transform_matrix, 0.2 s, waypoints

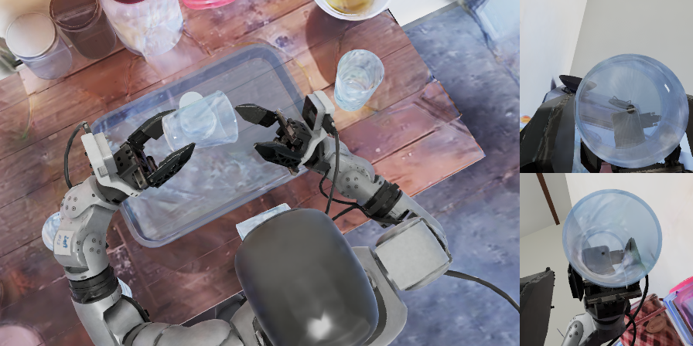R 260 -46 240, 40 62 68, 89 -7 -46, 79. L 283 48 296, 11 -93 35, -96 -1 27, 55. Camera 23 61 991, 22 -11 -97, -47 -88 -1
right matrix: 0.236 0.886 0.400 0.260 -0.782 -0.072 0.620 -0.046 0.578 -0.458 0.676 0.240; gripper: 0.079
left matrix: 0.252 -0.962 0.106 0.283 0.361 -0.008 -0.932 0.048 0.898 0.273 0.346 0.296; gripper: 0.055

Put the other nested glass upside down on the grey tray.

right matrix: 0.199 0.853 0.482 0.255 -0.623 -0.270 0.734 -0.103 0.757 -0.446 0.478 0.228; gripper: 0.080
left matrix: 0.271 -0.945 0.184 0.304 0.162 -0.143 -0.976 0.080 0.949 0.294 0.114 0.277; gripper: 0.014
